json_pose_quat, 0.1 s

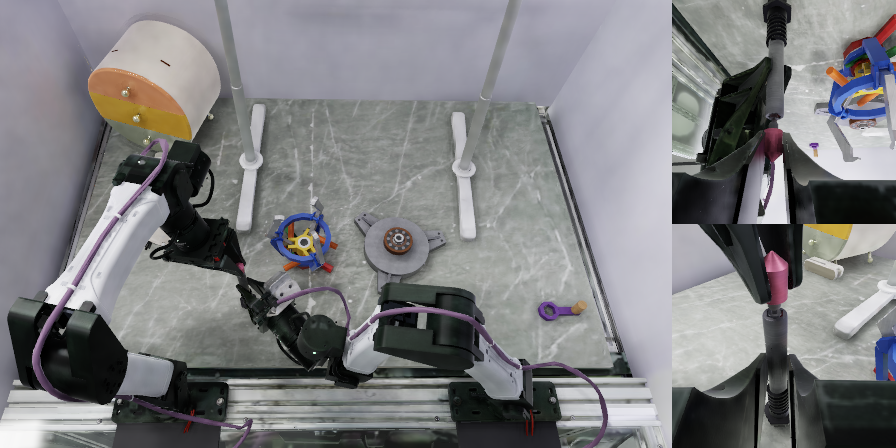R 188 175 111, 70 70 13, 71 -71 -1, 16. L 194 188 178, -6 -24 -97, 97 -24 0, 15. Camera -175 42 954, 51 -4 -86, -1 -100 4
{"right": {"position": [0.188, 0.175, 0.111], "rotation": [0.290, -0.611, -0.249, -0.693], "gripper": 0.016}, "left": {"position": [0.194, 0.188, 0.178], "rotation": [0.075, 0.782, 0.611, -0.097], "gripper": 0.015}}

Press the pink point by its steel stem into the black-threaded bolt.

{"right": {"rotation": [0.290, -0.611, -0.250, -0.693], "gripper": 0.000}, "left": {"position": [0.194, 0.191, 0.171], "rotation": [0.059, 0.781, 0.613, -0.101], "gripper": 0.000}}
